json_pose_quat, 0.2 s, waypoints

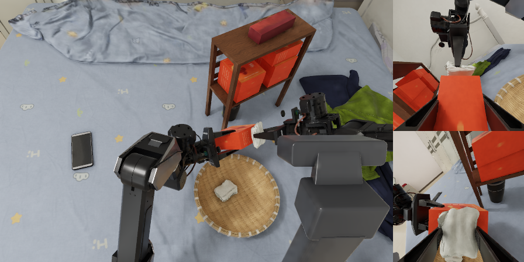R 389 -33 235, 35 71 -61, 58 -68 -46, 42. L 381 49 209, 34 -93 -13, -76 -19 -63, 49. Camera 0 194 876, 53 -4 -85, -4 -100 2
{"right": {"position": [0.389, -0.033, 0.235], "rotation": [0.335, -0.871, -0.221, -0.285], "gripper": 0.042}, "left": {"position": [0.381, 0.049, 0.209], "rotation": [0.176, 0.435, -0.611, 0.637], "gripper": 0.049}}

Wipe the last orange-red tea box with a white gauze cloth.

{"right": {"position": [0.408, -0.045, 0.209], "rotation": [0.328, -0.877, -0.216, -0.279], "gripper": 0.000}, "left": {"gripper": 0.006}}
